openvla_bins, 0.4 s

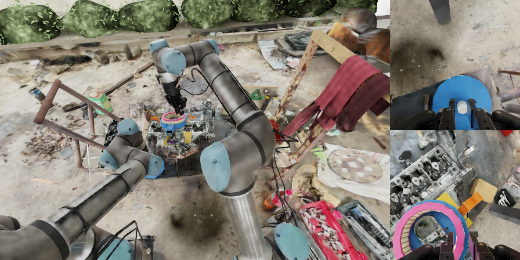R -77 -89 831, 20 76 62, 73 31 -62, 25. L -259 183 898, 2 63 77, -97 -19 18, 21. Camera 924, -2 -63 -77

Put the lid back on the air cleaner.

185 101 114 143 157 176 72 128 128 128 128 128 128 59
